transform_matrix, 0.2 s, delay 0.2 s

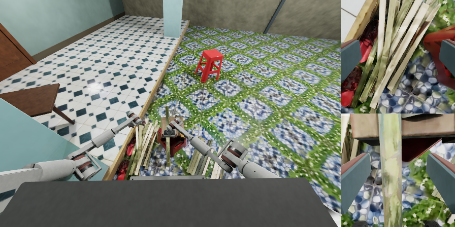R 575 -11 429, 29 0 -96, 0 -100 0, 59. L 676 266 453, 31 7 -95, 26 -97 1, 78. Base. Camera 117 0 1354, 61 -2 -79, -2 -100 2
right matrix: 0.957 0.001 0.289 0.575 0.002 -1.000 -0.002 -0.011 0.289 0.002 -0.957 0.429; gripper: 0.059
left matrix: 0.916 0.258 0.308 0.676 0.247 -0.966 0.073 0.266 0.316 0.009 -0.949 0.453; gripper: 0.078
base: 0.000 0.000 0.000

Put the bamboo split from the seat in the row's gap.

right matrix: 0.957 0.008 0.290 0.579 0.008 -1.000 0.002 -0.006 0.290 0.001 -0.957 0.422; gripper: 0.060
left matrix: 0.916 0.256 0.308 0.676 0.246 -0.967 0.072 0.266 0.316 0.009 -0.949 0.453
base: 0.000 0.000 -0.001
